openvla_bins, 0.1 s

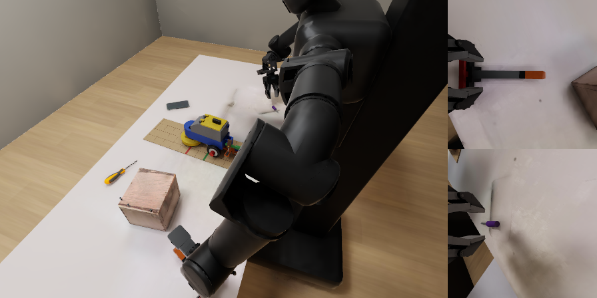R 293 -318 1370, 18 93 31, 93 -27 25, 40. L -67 384 697, -15 57 81, 69 -53 50, 44. Camera 851, 0 -68 -73

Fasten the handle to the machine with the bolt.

130 137 131 128 128 128 98 126 134 135 128 128 128 103
